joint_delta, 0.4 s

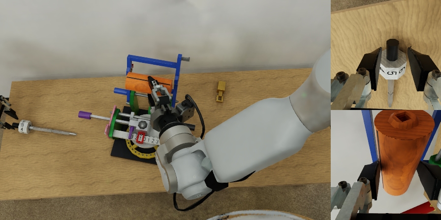R joints 47 81 -106 113 -99 35 -72, 536 61 465, 90 27 -34, -38 10 -92, 48. L joints -6 -49 15 -30 -154 30 -81, 542 506 259, -3 -15 -99, 98 -18 0, 36. Camera 129 45 1214, 41 -3 -91, -6 -100 0

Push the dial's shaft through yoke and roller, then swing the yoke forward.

R500500500500500500500455 L509490467510530506499464
